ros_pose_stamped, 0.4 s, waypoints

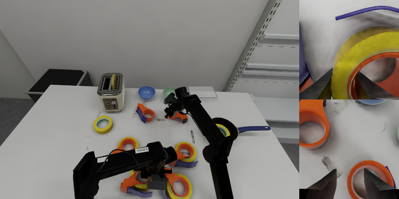R 535 -68 94, 44 40 -81, 77 -62 12, 37. L 150 23 41, -9 4 -100, 2 100 4, 27. Camera -65 38 802, 70 2 -72, 4 -100 2
right_pose: {position: {x: 0.5350, y: -0.0677, z: 0.0937}, orientation: {x: -0.849, y: -0.426, z: -0.301, w: 0.082}}
right_gripper: {position: 0.0367}
left_pose: {position: {x: 0.1501, y: 0.0229, z: 0.0408}, orientation: {x: -0.007, y: -0.999, z: -0.019, w: 0.044}}
left_gripper: {position: 0.0273}

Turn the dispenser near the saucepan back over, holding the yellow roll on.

right_pose: {position: {x: 0.5356, y: -0.0726, z: 0.0825}, orientation: {x: -0.855, y: -0.427, z: -0.286, w: 0.068}}
right_gripper: {position: 0.0361}
left_pose: {position: {x: 0.1443, y: 0.0258, z: 0.0308}, orientation: {x: -0.011, y: -0.998, z: -0.026, w: 0.058}}
left_gripper: {position: 0.0000}
